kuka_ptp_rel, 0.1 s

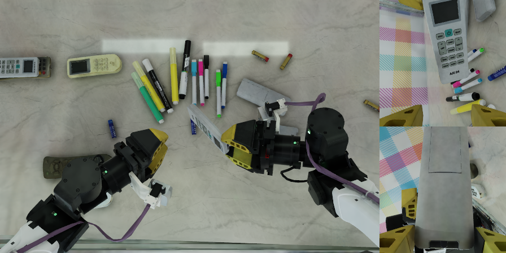R joints 18 87 27 33 -62 87, 257 -68 132, 13 96 -23, -39 -16 -91, 44. L joints -36 70 18 33 16 82, 260 62 141, 57 -75 -32, -39 10 -92, 36. Camera 151 -1 847, 20 1 -98, 0 -100 -1

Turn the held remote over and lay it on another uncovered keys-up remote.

R: PTP_REL {A1 0.12, A2 -0.15, A3 -0.01, A4 0.44, A5 0.18, A6 0.23}
R: GRIP(33.9)
L: PTP_REL {A1 -0.32, A2 3.76, A3 -0.09, A4 4.62, A5 -0.33, A6 -0.90}
L: GRIP(35.1)
